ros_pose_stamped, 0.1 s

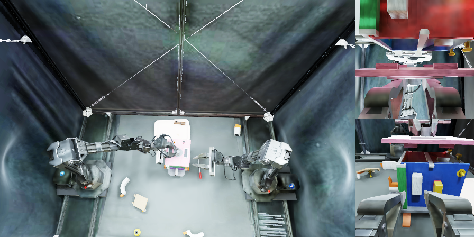R 90 -97 113, 4 98 -18, 100 -4 1, 28. L 115 -1 199, -5 -94 -35, 100 -6 0, 18. Camera -212 12 1254, 44 -1 -90, 2 -100 2
right_pose: {position: {x: 0.0904, y: -0.0968, z: 0.1132}, orientation: {x: -0.551, y: -0.536, z: -0.464, w: 0.441}}
right_gripper: {position: 0.0284}
left_pose: {position: {x: 0.1149, y: -0.0011, z: 0.1987}, orientation: {x: 0.596, y: 0.564, z: -0.415, w: 0.391}}
left_gripper: {position: 0.0177}

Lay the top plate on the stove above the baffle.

right_pose: {position: {x: 0.0935, y: -0.0980, z: 0.1100}, orientation: {x: -0.559, y: -0.528, z: -0.462, w: 0.441}}
right_gripper: {position: 0.0276}
left_pose: {position: {x: 0.1152, y: -0.0007, z: 0.1952}, orientation: {x: 0.599, y: 0.566, z: -0.411, w: 0.390}}
left_gripper: {position: 0.0000}
